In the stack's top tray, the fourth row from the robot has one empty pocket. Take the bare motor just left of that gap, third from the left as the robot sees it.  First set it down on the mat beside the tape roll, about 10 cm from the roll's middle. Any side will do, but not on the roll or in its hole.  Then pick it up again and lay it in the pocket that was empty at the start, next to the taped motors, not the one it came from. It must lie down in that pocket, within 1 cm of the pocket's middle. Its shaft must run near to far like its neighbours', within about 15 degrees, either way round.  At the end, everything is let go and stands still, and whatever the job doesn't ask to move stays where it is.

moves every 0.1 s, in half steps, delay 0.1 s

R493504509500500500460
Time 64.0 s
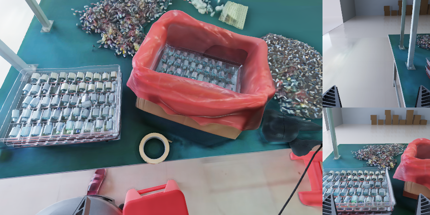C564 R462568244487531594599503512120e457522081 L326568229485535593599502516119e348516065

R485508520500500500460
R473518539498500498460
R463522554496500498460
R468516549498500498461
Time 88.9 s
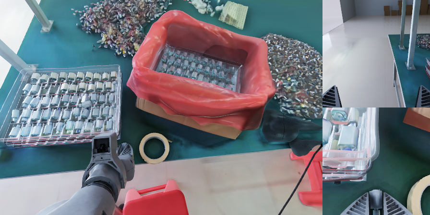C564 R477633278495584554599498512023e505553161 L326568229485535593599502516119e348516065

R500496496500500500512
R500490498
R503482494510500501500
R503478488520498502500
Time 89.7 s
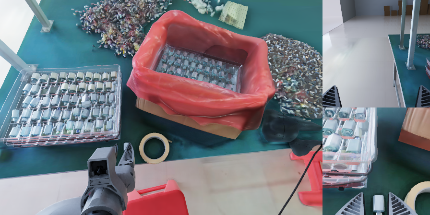C564 R478626277491565575599498514034e509548140 L326568229485535593599502516119e348516065

R500506480516500502500
R502510484
R502502496
hold
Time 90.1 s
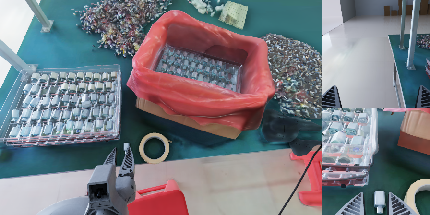C564 R478627275490562578599498513034e509547133 L326568229485535593599502516119e348516065

hold
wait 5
R501504506
R505510513
R508512519
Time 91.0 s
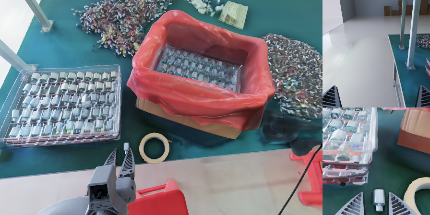C564 R478629275491562578599498513034e508547134 L326568229485535593599502516119e348516065

R508510521
R506510519
R504506515
R501504512
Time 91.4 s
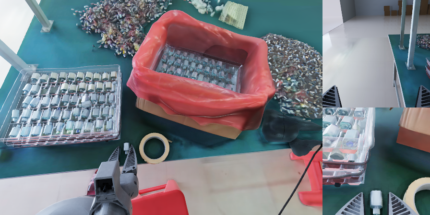C564 R479631277491562578599498513034e507549136 L326568229485535593599502516119e348516065

R501506510
R501508510
R501506510502498498500
R499502510
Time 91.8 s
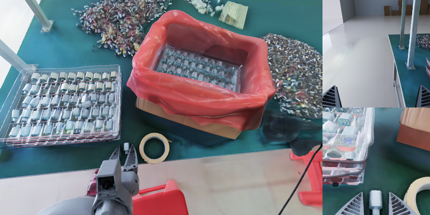C564 R479633278491562578599497514034e507549137 L326568229485535593599502516119e348516065

R501502508
R501500506500500500495
R501500506500500500495
R500498504500500500491
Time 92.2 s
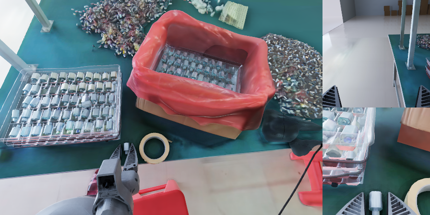C564 R479633279491562578599497514028e507550137 L326568229485535593599502516119e348516065

R500500502500500500491
R500500502500500500491
R500500502500500500491
R502500502500500500492
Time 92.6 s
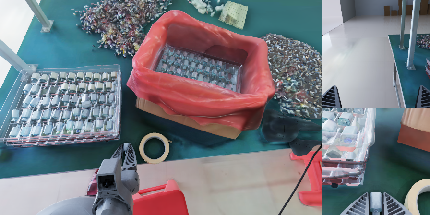C564 R479634279491562578599497514018e506550137 L326568229485535593599502516119e348516065

R502500502500500500492
R502500502500500500495
R502500502500500500495
R502500502500500500506
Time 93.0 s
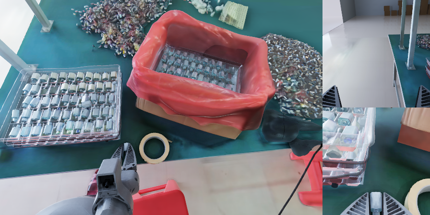C564 R479634279491562578599497514018e506550137 L326568229485535593599502516119e348516065

hold
hold
hold
R500486500
R500474500
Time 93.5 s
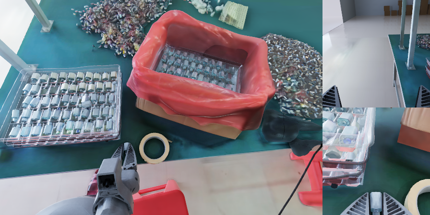C564 R479633280491562578599497514018e507549137 L326568229485535593599502516119e348516065

R500448498
R499430494
R495410493500500500500
R493402491
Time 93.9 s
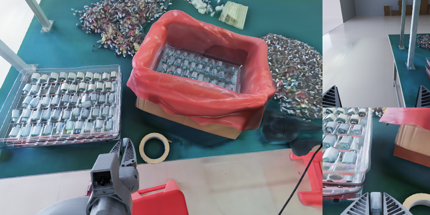C564 R480618281491561579599497513018e510547138 L326568229485535593599502516119e348516065

R471408507500498500500
R449420520
R439444539e475534557
R436470547e464542562
